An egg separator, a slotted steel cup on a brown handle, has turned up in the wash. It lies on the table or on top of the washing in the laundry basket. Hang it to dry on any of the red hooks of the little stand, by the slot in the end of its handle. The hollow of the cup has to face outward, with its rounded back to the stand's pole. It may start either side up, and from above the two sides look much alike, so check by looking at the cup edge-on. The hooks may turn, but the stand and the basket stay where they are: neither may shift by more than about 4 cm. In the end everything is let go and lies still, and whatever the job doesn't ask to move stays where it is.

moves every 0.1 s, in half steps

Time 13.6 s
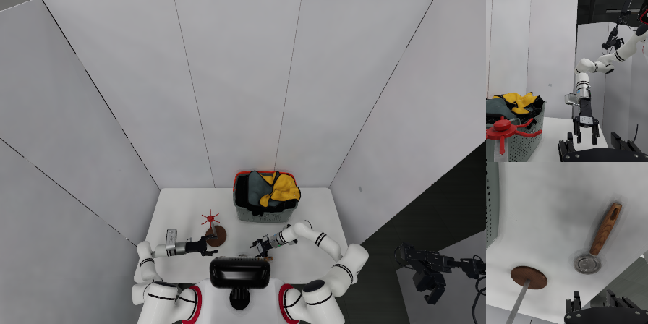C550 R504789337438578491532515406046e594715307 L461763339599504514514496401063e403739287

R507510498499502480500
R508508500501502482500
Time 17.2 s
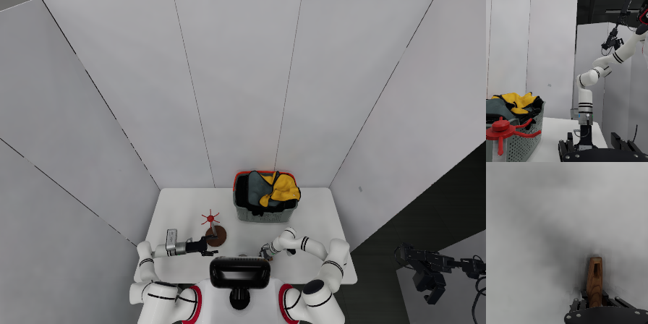C550 R514818336467594496512500401024e584721313 L461762338599504513514496401063e402738286

R501500501500500500478
hold
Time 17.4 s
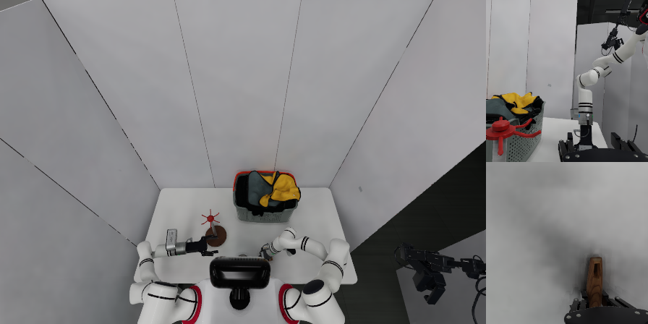C550 R514818336467594496512500401024e584721313 L461762338599504513514496401063e402738286

hold
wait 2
R500474500
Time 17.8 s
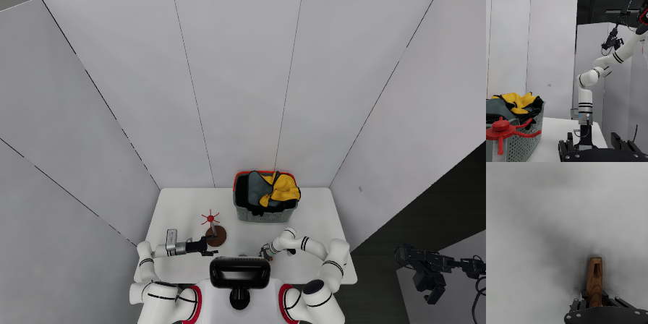C550 R515817335467594496512500401024e585720313 L461762338599504513514496401063e402738286

R500448500
R495422512511494512490
